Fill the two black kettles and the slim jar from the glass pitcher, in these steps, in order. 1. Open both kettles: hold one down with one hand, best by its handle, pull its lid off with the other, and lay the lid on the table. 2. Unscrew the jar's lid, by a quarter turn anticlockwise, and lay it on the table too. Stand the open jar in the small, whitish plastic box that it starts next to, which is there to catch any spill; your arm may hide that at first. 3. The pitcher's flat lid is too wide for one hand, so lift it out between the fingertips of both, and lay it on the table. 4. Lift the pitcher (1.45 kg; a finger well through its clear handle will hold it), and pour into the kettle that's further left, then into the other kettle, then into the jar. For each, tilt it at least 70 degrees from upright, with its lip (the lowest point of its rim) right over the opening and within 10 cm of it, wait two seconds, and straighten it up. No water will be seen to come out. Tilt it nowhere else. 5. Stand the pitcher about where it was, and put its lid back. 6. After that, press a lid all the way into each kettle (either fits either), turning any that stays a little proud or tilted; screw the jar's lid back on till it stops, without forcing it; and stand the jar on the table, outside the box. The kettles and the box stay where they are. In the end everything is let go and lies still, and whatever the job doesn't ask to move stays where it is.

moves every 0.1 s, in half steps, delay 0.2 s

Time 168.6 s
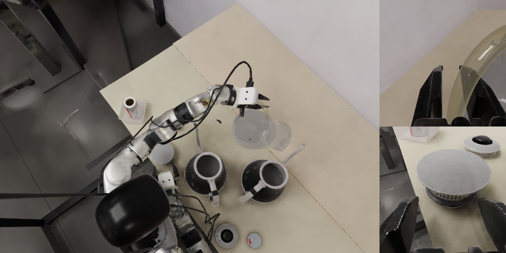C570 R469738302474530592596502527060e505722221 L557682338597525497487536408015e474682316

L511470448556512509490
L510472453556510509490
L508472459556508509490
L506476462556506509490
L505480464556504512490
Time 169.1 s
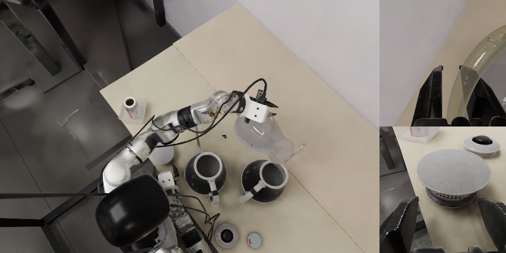C570 R469738302474530592596502527060e505722221 L560676329595532500479562425015e476677315

L503482470552504511490
L503486480541502508488
L502488491540498507488
L502490491541494508488
L500488493538494509490
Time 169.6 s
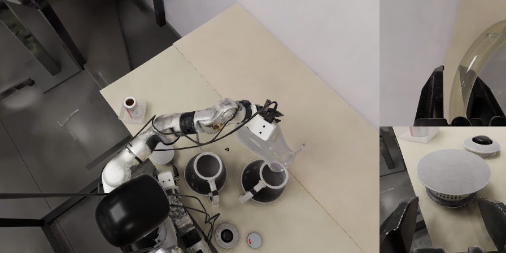C570 R469738302474530592596502527060e505722221 L561672322592537507472579445013e477673313

L499488494541492508490
L498486499543492509490
L499488502541492508490
L498488509531492505490
L498490513522492501490
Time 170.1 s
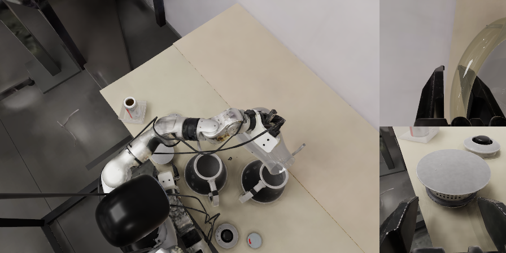C570 R469738302474530592596502527060e505722221 L562671318590541516467586462012e479670310

L497490518516494499490
L497488518516494499490
L498488516516494499490
L497488518514494498490
L498490516511496498490
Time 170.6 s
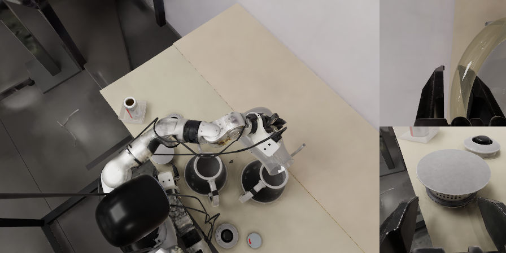C570 R469738302474530592596502527060e505722221 L562671317589542519465588466012e479669309

L497494510507498498490
L498496506
L500496503
hold
hold
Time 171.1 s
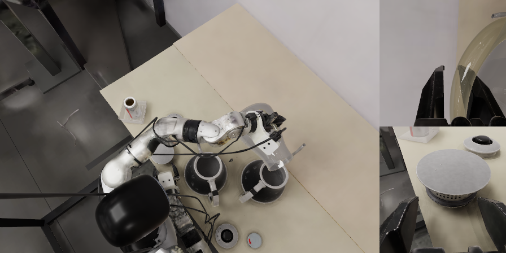C570 R469738302474530592596502527060e505722221 L561670319589540522467590471012e479669309

hold
hold
hold
hold
hold
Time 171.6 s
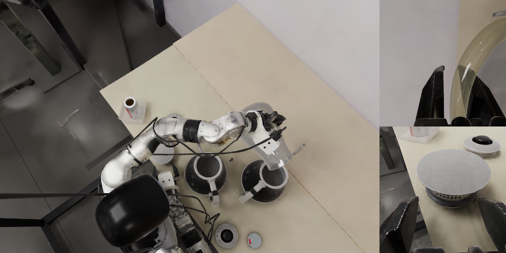C570 R469738302474530592596502527060e505722221 L562670319589540523467590471012e479669309

hold
hold
hold
hold
hold
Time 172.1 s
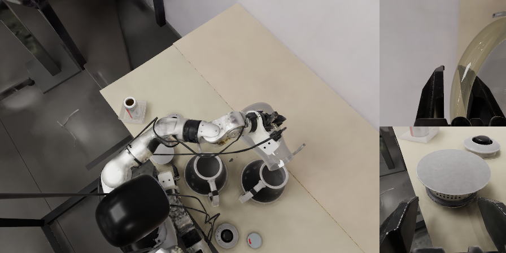C570 R469738302474530592596502527060e505722221 L562670319589540523467590471012e479669309

hold
hold
hold
hold
hold
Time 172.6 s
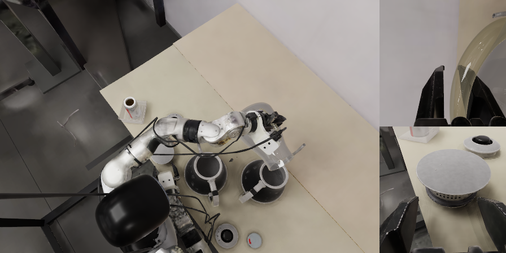C570 R469738302474530592596502527060e505722221 L562670319589540523467590471012e479669309

hold
hold
hold
hold
hold
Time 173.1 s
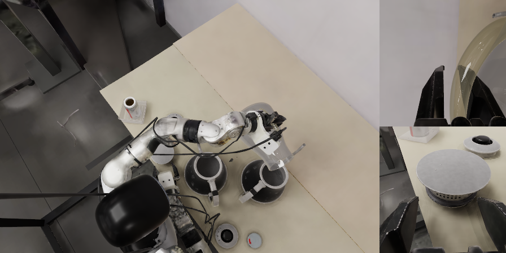C570 R469738302474530592596502527060e505722221 L562670319589540523467590471012e479669309

hold
hold
hold
L493506512485498496490
L486512522470498490490
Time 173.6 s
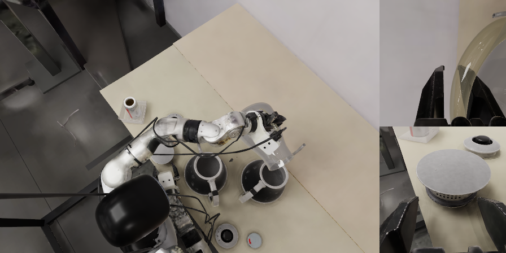C570 R469738302474530592596502527060e505722221 L562670319589540523467590471012e479670310

L481516529459498485490
L480518527455500484490
L482512521454502481490
L480508517455502479490
L478510516457500478490
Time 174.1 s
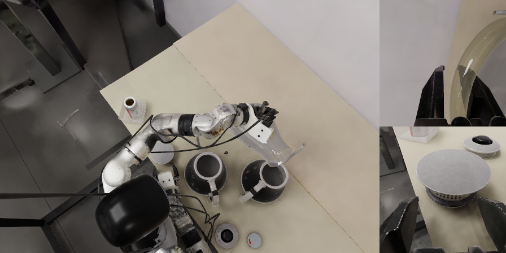C570 R469738302474530592596502527060e505722221 L558675327591538519475583451012e475675315

L475510517457500478490
L473510517457500478490
L471506516456500475490
L468504516457498473490
L466500515459498472490
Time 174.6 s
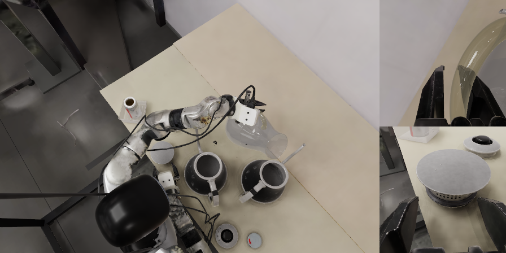C570 R469738302474530592596502527060e505722221 L552682336593532516490567426012e469685320

L465498514460498470490
L465494514461498469490
L462490514463496470490
L458486516464496468490
L453486520465496467490e469548492
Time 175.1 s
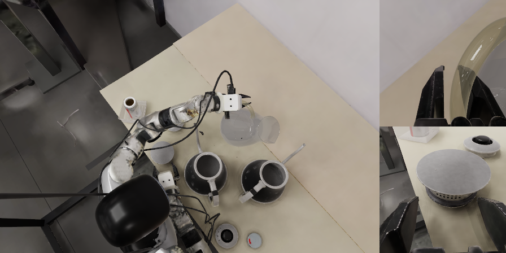C570 R469738302474530592596502527060e505722221 L543690346594524523510544411012e461695322

L449486522466494465490e468548489
L468474506480500470490
L467472508484500471490
L464472505481504469490
L468474499483506470490
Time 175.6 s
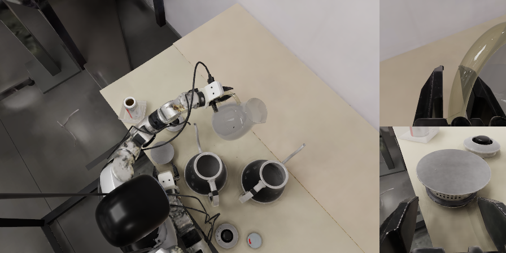C570 R469738302474530592596502527060e505722221 L531696357591520536532521407014e454704320

L464474508487502470490
L459474512488500469490
L454476516489500467490
L473466500496506472490
L473460500500506473490
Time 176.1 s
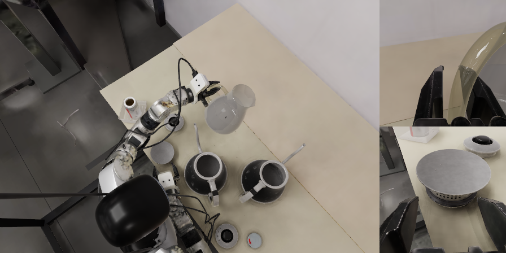C570 R469738302474530592596502527060e505722221 L520700366587517546545505411014e449708319

L466462505501506471490
L451470516500502473490
L468464506503506475490
L469460505505506476490
L465458504508506476490
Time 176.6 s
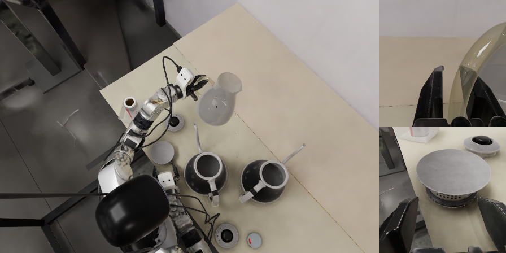C570 R469738302474530592596502527060e505722221 L509703375582515556557496418014e444711317

L449462515507502478490
L465460507508504479490
L466456505510506480490
L465454504511506478490
L449458515510502480490
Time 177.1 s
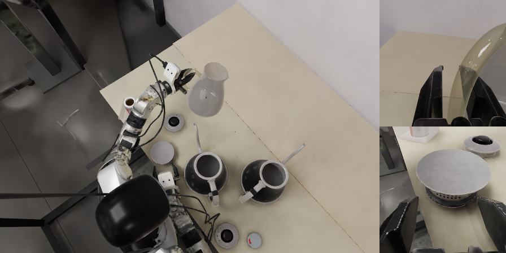C570 R469738302474530592596502527060e505722221 L497705383575513564565491425015e440712317

L465456507511504481490
L465450504515506484490
L460448503515506484490
L443448513515500484490
L462448504516504485490
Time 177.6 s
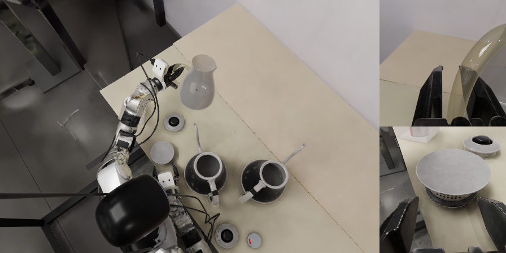C570 R469738302474530592596502527060e505722221 L486706389569512571572488432015e436712317

L464442501518506486490
L457440501520506487490
L440440508518502489490
L460440500518506489490
L464434495518508489490
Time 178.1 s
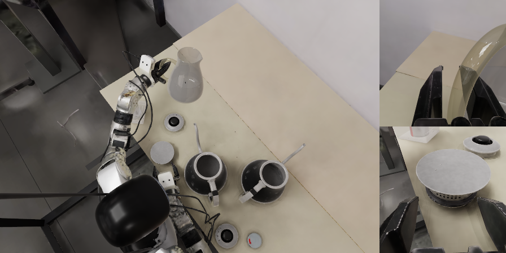C570 R469738302474530592596502527060e505722221 L472706395561512578579486440015e432711317

L460430493520508490490
L441428499519504491490
L461436496519506491490
L466434489518510493490
L462428487521510495490
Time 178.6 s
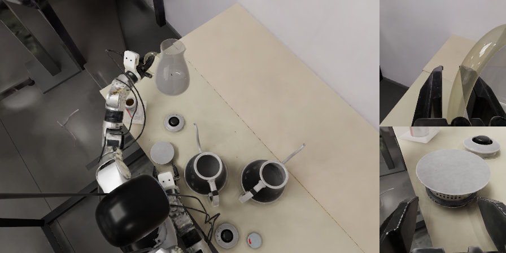C570 R469738302474530592596502527060e505722221 L457703399552511585585485449015e428709317

L443422490520506497490
L463426490521508495490
L469424485521512498490
L464422481522512501490
L444418481520508503490
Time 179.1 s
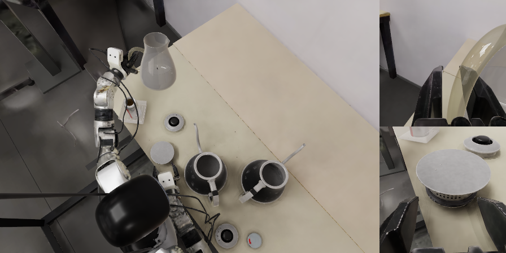C570 R469738302474530592596502527060e505722221 L444700401545511588589485456015e423706316

L467424483520510503490
L474422478521514505490
L468422476521514508490
L446420475519510511490
L470424480521510508490
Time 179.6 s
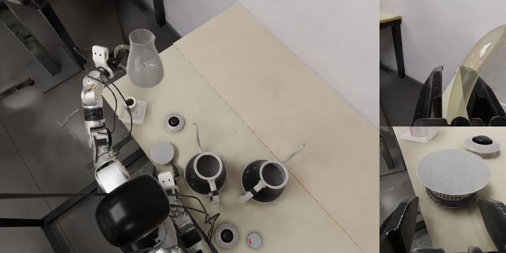C570 R469738302474530592596502527060e505722221 L431696400541512590591487460015e418702316

L479424475520516510490
L477422471521518515490
L461424469519514519490
L476428475518514516490
L496432472518520516490
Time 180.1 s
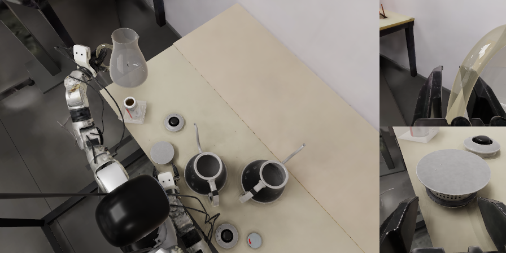C570 R469738302474530592596502527060e505722221 L415692398535513593594493466015e412698314

L504434471519522519490
L503436472517520520490
L508442476516520519490
L517442477515522516490
L523444479515522516490
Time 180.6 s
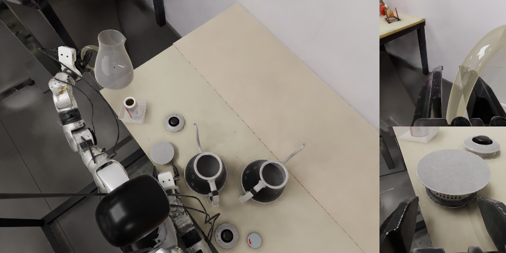C570 R469738302474530592596502527060e505722221 L405689394532515594595500468015e408695311

L523446482515522516490
L526448482513522517490
L523450482513520517490
L525450483511520516490
L531450485512522514490
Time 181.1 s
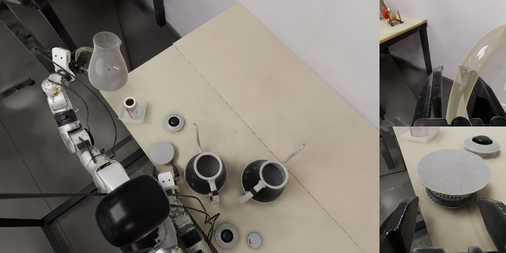C570 R469738302474530592596502527060e505722221 L401688392532515594594505467015e406694310

L534454488512522511490
L537456490512520511490
L540454490510520510490
L540454490510520510490
L540456490510520510490
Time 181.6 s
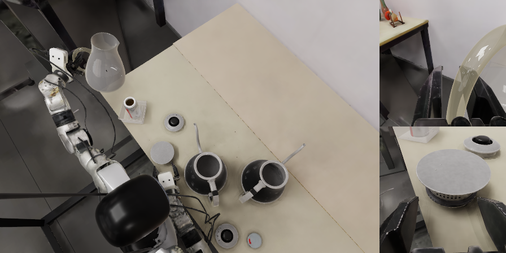C570 R469738302474530592596502527060e505722221 L400687391532515594594507467015e406693310

L534464491510518507490
L524474495508512503490
L508488499
hold
L494504501
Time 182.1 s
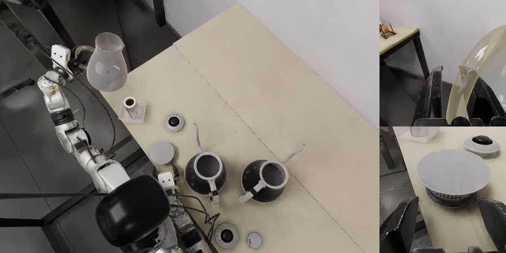C570 R469738302474530592596502527060e505722221 L405681390540512591590513459015e405691310

L496504499
hold
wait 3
R501468496512500504500
R503436490524500508500
R502420494536498512500
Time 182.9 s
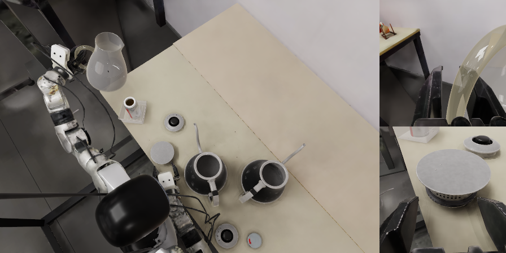C570 R470738302474530592596502527060e505722221 L405681390540512591590513459015e405691310

R500420503542496514500
R500426507546494514500
R504434505545496513500
R505434506546496512500
R504432505546496512500
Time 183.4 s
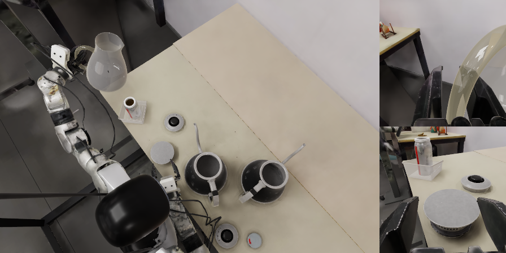C570 R470723301471502596595504529060e505721218 L405681390540512591590513459015e405691310

R504434505545494513500
R503438502543494512500
R503460502527498507500e480510510
R503484500513500502500e486506502
hold
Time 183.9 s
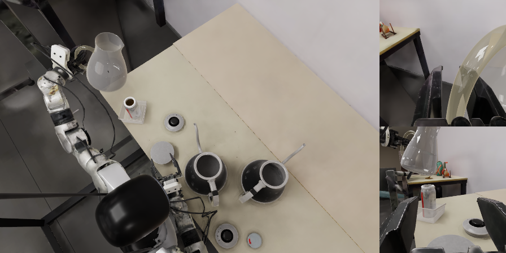C570 R471710301469468589594504534060e502723220 L405681390540512591590513459015e405691310

hold
hold
hold
L484504481502504514490
L469506462506510529490
L471510456507512540490
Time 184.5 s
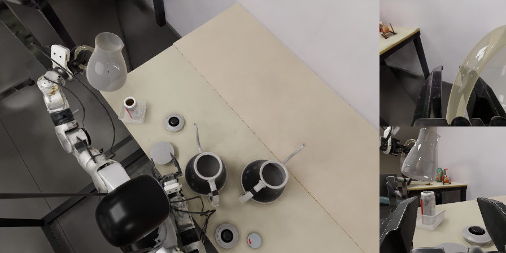C570 R471708301469465588594503534060e500724220 L404681390540512591590513459015e405691309

L478510459511512543490
L492512464511510543490
L501512466511510543490
L503514470509506544490
L504516471508506543490
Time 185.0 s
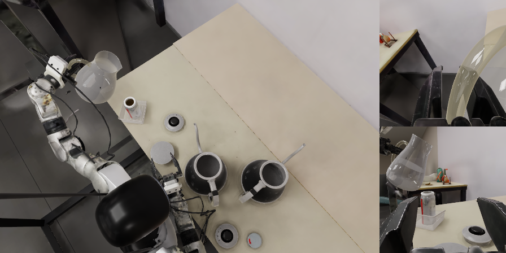C570 R471709301469465588594503534060e500724220 L401683381545518587578540451015e400692303

L505518474507502545490
L505520476504500545490
L507516480506498546490
L505512484507496545490
L502510487508494546490
